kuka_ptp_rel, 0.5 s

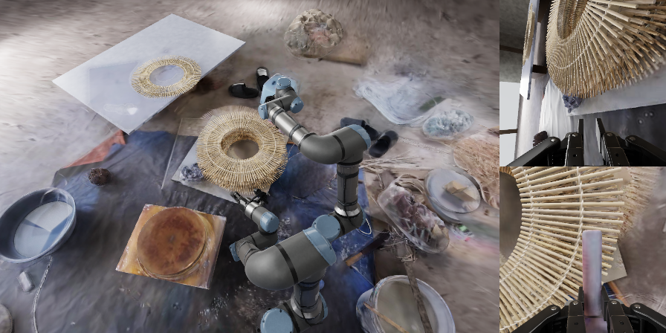R joints -120 -116 -77 -77 90 -25, 507 -681 183, 0 0 -100, -10 -99 0, 22. L joints -121 -108 -135 33 103 71, 464 -141 174, 84 -25 -49, -51 -6 -86, 18. Camera 73 271 1284, 31 -46 -83, -83 -55 -1

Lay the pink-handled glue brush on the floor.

R: PTP_REL {A1 -1.49, A2 2.93, A3 -4.10, A4 1.25, A5 0.00, A6 0.23}
R: GRIP(0.0)
L: GRIP(18.0)
